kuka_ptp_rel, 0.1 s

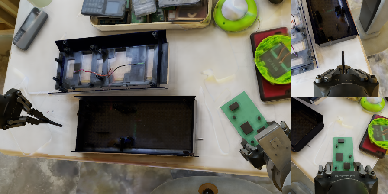R joints -68 17 -27 131 61 -30 29, 260 -174 10, 42 29 -86, 57 -82 0, 57. L joints 119 30 -31 -108 -29 -7 34, 285 313 42, -11 -33 -94, -95 30 0, 7. Camera 150 -194 853, 21 29 -93, 4 -96 -29

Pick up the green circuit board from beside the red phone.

R: GRIP(55.0)
L: PTP_REL {A1 1.40, A2 0.18, A3 -0.69, A4 0.63, A5 0.10, A6 -0.24, A7 -0.48}
L: GRIP(0.0)
